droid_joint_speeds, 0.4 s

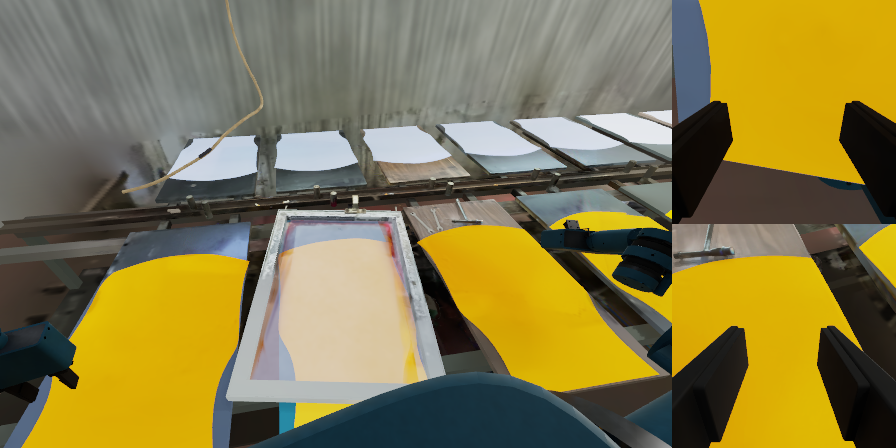R joints 83 -27 83 109 20 -59 -118, 401 -783 147, 63 -35 -69, -48 -88 0, 38. L joints -120 -86 108 -113 -19 140 -30, 452 414 106, 0 0 -100, 2 -100 0, 58. Torso joints 188. Base. Head -20 40. Camera 54 -18 698, 72 -26 -64, -34 -94 0

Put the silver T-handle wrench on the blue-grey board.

[0.00, 0.00, 0.00, 0.00, 0.00, 0.00, 0.00, 0.50, 0.00, 0.00, 0.00, 0.00, 0.00, 0.00, 0.00, 0.19, 0.000, 0.046, 0.015, 0.028, 0.00, 0.00]
